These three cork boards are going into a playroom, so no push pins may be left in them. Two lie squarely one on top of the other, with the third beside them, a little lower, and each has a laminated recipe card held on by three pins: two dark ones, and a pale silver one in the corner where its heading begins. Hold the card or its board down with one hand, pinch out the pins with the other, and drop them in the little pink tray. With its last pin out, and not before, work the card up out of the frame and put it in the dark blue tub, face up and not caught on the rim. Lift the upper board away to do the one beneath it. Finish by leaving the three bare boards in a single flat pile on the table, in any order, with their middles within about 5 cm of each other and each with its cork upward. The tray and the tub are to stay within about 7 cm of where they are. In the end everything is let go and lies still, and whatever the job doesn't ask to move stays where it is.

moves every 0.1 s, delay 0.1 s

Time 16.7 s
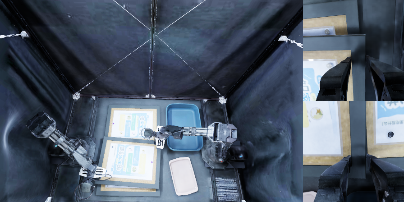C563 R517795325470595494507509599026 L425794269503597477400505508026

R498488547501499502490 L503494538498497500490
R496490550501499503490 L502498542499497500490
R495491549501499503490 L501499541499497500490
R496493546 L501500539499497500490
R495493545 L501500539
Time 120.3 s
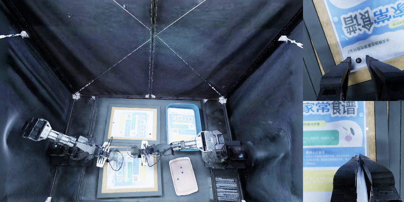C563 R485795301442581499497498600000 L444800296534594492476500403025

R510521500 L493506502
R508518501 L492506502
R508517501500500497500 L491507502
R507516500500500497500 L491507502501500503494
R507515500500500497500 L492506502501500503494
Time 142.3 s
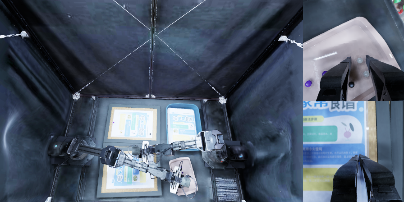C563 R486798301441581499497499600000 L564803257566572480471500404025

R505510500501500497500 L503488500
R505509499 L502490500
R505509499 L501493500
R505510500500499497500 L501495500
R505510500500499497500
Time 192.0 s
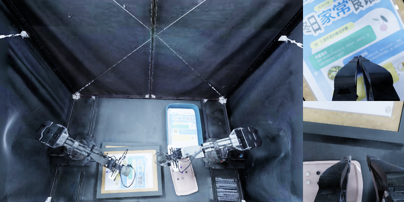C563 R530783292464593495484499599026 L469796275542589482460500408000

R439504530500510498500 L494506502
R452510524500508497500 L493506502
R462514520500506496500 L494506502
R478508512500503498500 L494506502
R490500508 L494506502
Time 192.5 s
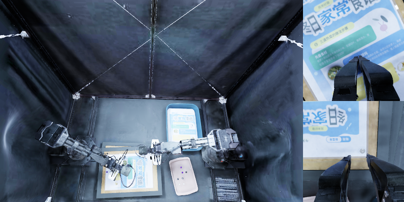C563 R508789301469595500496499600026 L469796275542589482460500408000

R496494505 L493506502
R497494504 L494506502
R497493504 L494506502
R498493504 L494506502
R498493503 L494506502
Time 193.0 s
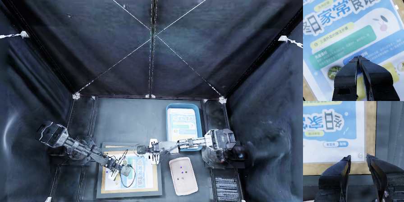C563 R506790302470595500497499600026 L469796275542589482460500408000

R499494502 L493507503
R499495501 L493507503
R499495500 L493506502
R499496500 L494506502
L494506502
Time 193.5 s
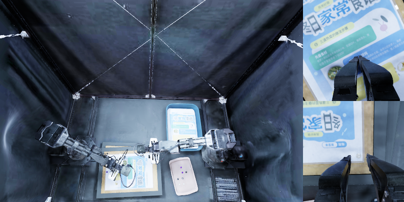C563 R506789303469595500497499600026 L469796275542589482460500408000

L494506502
L494506502
L494506502
L494506502
R502506500 L494506502
R504511501 L494506502
R505515501 L494506502
R507519502 L493506502
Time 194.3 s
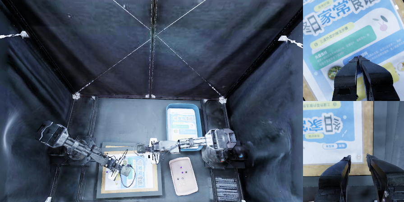C563 R506789303467595500497499600026 L469796275542589482460500408000

R507519501 L494506502
R506518501 L494506502
R507518501500500497500 L493506502
R508518501500500497500 L494506502
R509520500500500496500 L493507503
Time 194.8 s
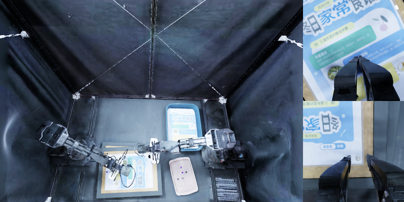C563 R506791303466594500497499600026 L469796275542589482460500408000

R510520500500500496500 L494506502
R508517500500501497500 L494506502
R508515500500500497500 L494506502
R507513500500500497500 L494506502
R507513500500500497500 L494506502
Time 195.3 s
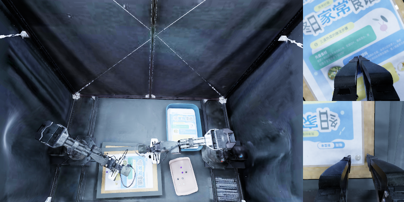C563 R507793303466594500497499600026 L469796275542589482460500408000

R506512500500500497494 L494506502
R507513500500500497494 L494506502
R505510500500500497491 L494506502
R504508501501500498494 L493506502
R503507501500500498492 L493506502
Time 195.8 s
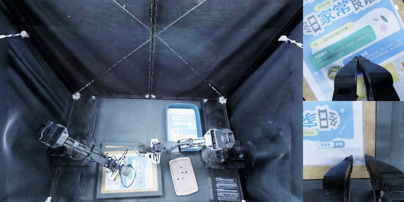C563 R507794303467594499497500600018 L469796275542589482460500408000

R503506502501500498495 L494506502
R504507502501500498494 L494506502
R504507502501500498495 L493506502
R504507503500500497495 L494506502
R504507501 L493507502
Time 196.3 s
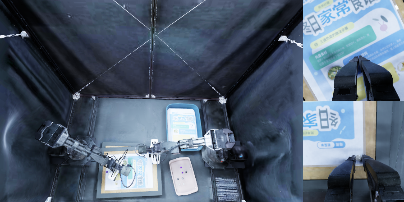C563 R507794303466594500497499600010 L469796275542589482460500408000

R504507501500501498491 L494506502
R504507502501501498491 L494506502
R504508501501500497491 L494506502
R504507502 L494506502
R504507501 L494506502
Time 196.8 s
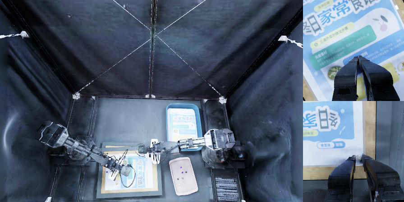C563 R507794303466594500497499600009 L469796275542589482460500408000

R504507501 L494506503
R504507501 L494506502
R504507501 L493506502
R504507501 L493506503
R504507501 L494506502
R504507501 L494506502
R505508501 L494506502
R504507501 L494506502
R504507501 L494506502
R504507501 L493506503
R502503501 L493506502
R500499501 L494506502
R499496501 L494506502
R498493501 L494506502
R498487501 L494506502
R499482501 L494506502
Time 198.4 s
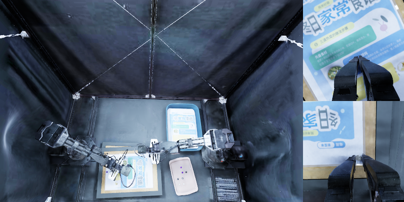C563 R507794303469595500497499600009 L469796275542589482460500408000

R509473497500499503491 L494506502
R520466493500498507491 L494506502
R541468485500495507491 L493506503
R556475478500493506491 L493506503
R566484471499490505491 L494506502
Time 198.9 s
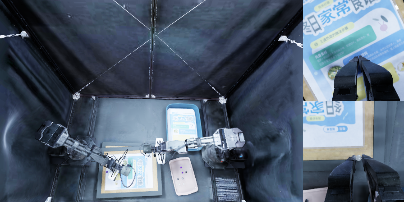C563 R517785302466594500495499600009 L469796276542589482460500408000

R570491471499489505491 L494506502
R571496472499488506491 L494506502
R572498473499486507491 L494506502
R566506474499485506491 L494506502
R560514476499485504491 L493506503
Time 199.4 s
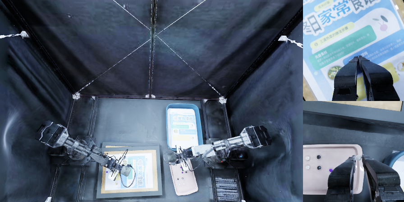C563 R548782290459591492479498598009 L469796276542589482460500408000

R547525481500488498491 L494506502
R535532486502490493491 L494506502
R523535492503493490491 L494506502
R517535494504495488491 L494506502
R510528496503497492491 L493506502
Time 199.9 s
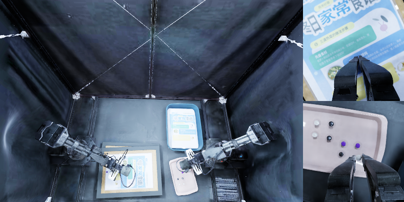C563 R565793284465593488464499593009 L469796276542589482460500408000

R505521497502498495491 L494506502
R502515497 L494506502
R502511498 L494506502
R503507498500499499517 L493506503
R502504498500499499517 L494506502
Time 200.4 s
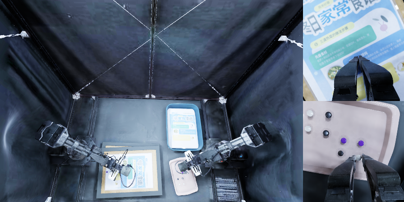C563 R566799284470595489462499593011 L469796276542589482460500408000

R502503498500499499514 L494506502
R502503498 L494506502
R502503499 L494506502
R502502499 L494506502
R501502499 L493506503
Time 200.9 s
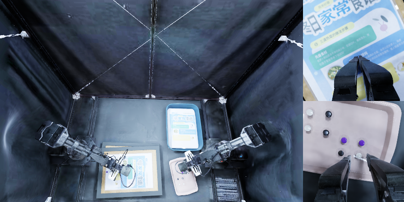C563 R566800284470595489462499593026 L469796276542589482460500408000

L493507503
L493506502
L493506503
L494506502
L494506502
L494506502
L494506502
L494506502
L494506502
L494506502
L494506502
L493506503
L494506502
L493506502
L494506502
L494506502
L494506502
R500495500 L496498501
R501490501 L498491500
R496478502499502504474 L493480499499500500526
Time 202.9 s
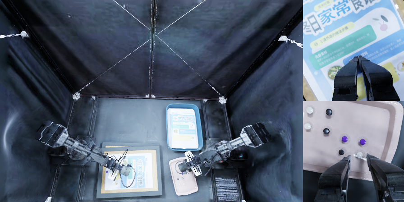C563 R567800284472595489462499592026 L468796276540590483460500408000

R490468502497503508474 L490468497497502495526
R475455506497507510487 L473460494496506493518
R464445512497511509500 L456460492497509493500
R448456521499515501500 L446480490500512499500
R436470528501518494500 L444500491502513505500
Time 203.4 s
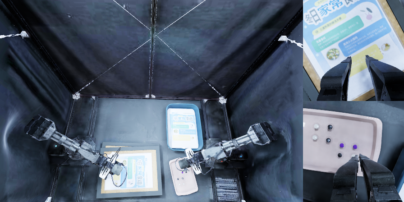C563 R560786286464593489468498595000 L456784276542588479455500411024

R429486532502518489500 L455517494506511510500
R427492532502516489500 L468522496507509512500
R426493532501514491500 L483515497505505508500
R425493533501513493500 L493507497502502504500
R426494533500512495500 L498501497
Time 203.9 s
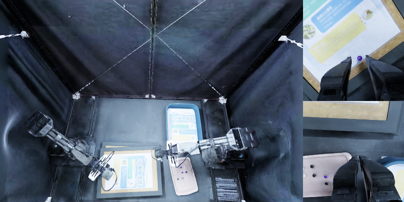C563 R531782299478598499490499600000 L441790274528594482444500417024

R425493534500511497500 L499500497
R431496531500509498500 L499500496
R437499530500509499500 L500499496
R451505523500507498500 L500500497
R462509519500505497500
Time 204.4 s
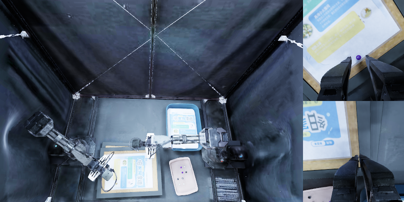C563 R503786311488599501503499600000 L440790274527595482444500417024

R476502513500503499500
R486493508
R492487505501502503500
R494486505501502503500
R494486504501502504500
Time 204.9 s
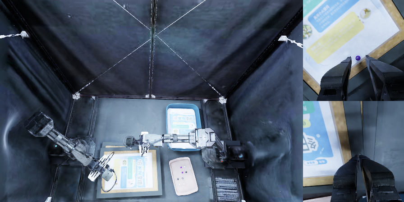C563 R497791314493600501505499600000 L441790274527594481444500417024

R493486504500501504500
R495488503500501503500
R496488503500501503500
R498491502
R499494501
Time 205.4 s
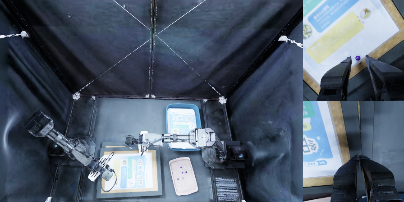C563 R496789315491600502506499600000 L441790274527594481444500417024

R499495500
hold
hold
hold
hold
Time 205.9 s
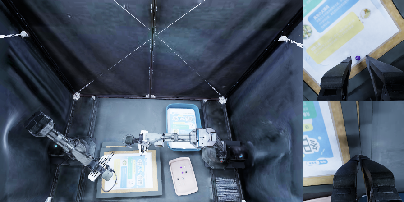C563 R496788315490599502506499600000 L441790274527594481444500417024

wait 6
R500505500 L498505501
R500509501 L496510502
R500514501 L495514503
R502517500 L493517504
R503518501 L494515503
R504519500500500497500 L495513503
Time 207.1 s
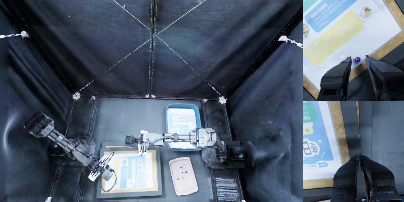C563 R494789315487599502506499600000 L440794273528594480444500417024

R505519500500500497500 L495511503
R507519500500500496500 L494510504
R507519501500500496500 L493509505
R508520501500500497500 L493509505
R508520501500500497500 L494508505
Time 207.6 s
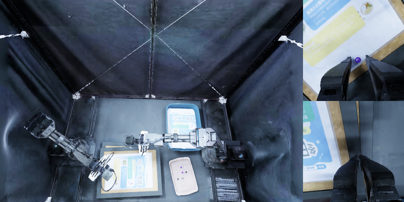C563 R495791315487599502506499600000 L440796274528594480444500417024

R508519500500500497500 L494507504
R506514500 L494507504
R505511501 L494507505
R504510500 L494507504502501502495
R505510501 L494507504502500502495
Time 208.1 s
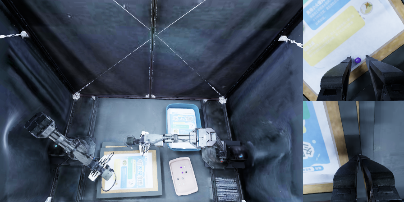C563 R496794315487599502507499600000 L440796274529594480444500417024

R504510501 L494507504501500502491
R505511500 L493507504501500502493
R504510501 L493507504501500502492
R504509500 L492508504502501502494
R503508500 L492507504501500503493
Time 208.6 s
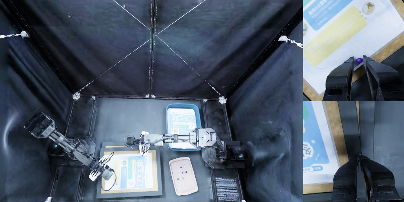C563 R496794315487599502507499600000 L440796274530593480444501417014

R503508500 L491508504501500503495
R503508500 L492508504502500503495
R503508500 L492508504502501503500
R503508500 L492508504502500503491
R503509500 L492508505502500503491
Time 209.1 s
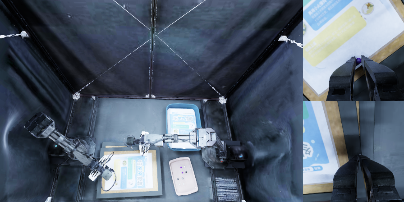C563 R496794315487599502507499600000 L440796274530593480444500417009

R503508500 L492508505502500503492
R503508500 L493507505502500503492
R503508500 L493507505502500503492
R503508500 L493507504
R503508500 L493507504
R503508500 L493507504
R503508501 L493507504
R503509500 L493507504
R503509500 L493507504502500503492
R504508500 L493507504
R503508500 L492508505502501502492
R503508500 L492508505502500503492
R503508500 L492508505502500503492
R503508500 L492508505502500503492
R503508501 L496504502502500503492
R503508500 L500500499502500503492
R503508500 L501496499
R503508500 L500494499
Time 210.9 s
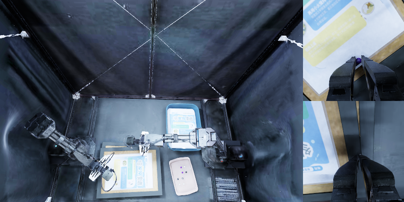C563 R496794315487599502507499600000 L440796274528594481444500417009

R503508500 L500489499
R503508500 L501483499
R503508500 L512474499497498496492
R503508500 L523467499495495493492
R503508500 L548470500497491494492
